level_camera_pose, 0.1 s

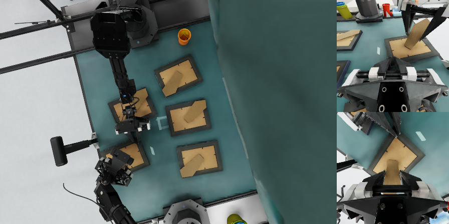R -213 889 -196, 6 98 17, 87 3 -49, 47. L -143 915 -96, 14 42 -90, -99 1 -15, 6. Camera 940, 0 100 4, 100 0 0
R447722201506598517587503451047 L464729226514542410401501485006

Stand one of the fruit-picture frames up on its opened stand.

R448719204493600501585506448001 L464731227514544412401501485006
